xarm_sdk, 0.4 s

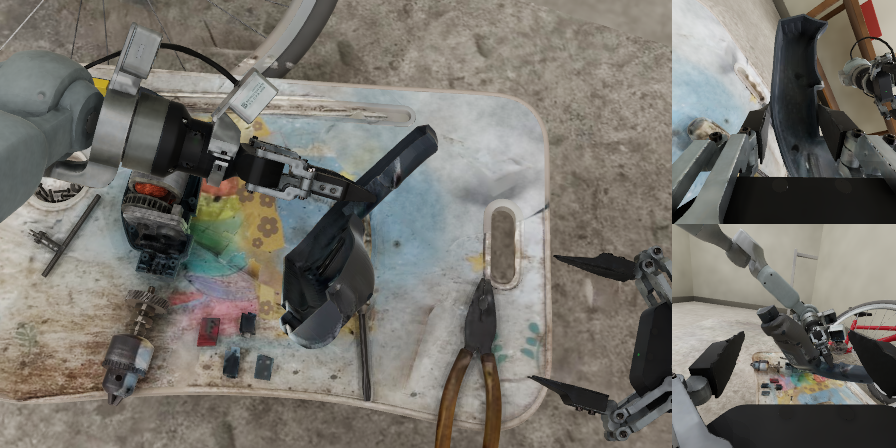R 321 -89 253, 24 96 17, 96 -26 11, 92. L 477 45 130, -17 -94 -30, -55 -16 82, 41. Camera 117 71 960, 37 0 -93, -1 -100 0
right.set_servo_cartesian([320.6, -89.0, 252.7, 33.1, -78.6, -138.0])
right.set_gripper_position(845)
left.set_servo_cartesian([477.2, 44.8, 129.6, 109.8, -29.2, -20.1])
left.set_gripper_position(380)

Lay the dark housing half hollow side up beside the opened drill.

right.set_servo_cartesian([319.7, -89.9, 249.6, 32.7, -78.9, -137.6])
right.set_gripper_position(850)
left.set_servo_cartesian([509.9, 49.9, 120.7, 126.3, -35.7, -37.8])
left.set_gripper_position(0)
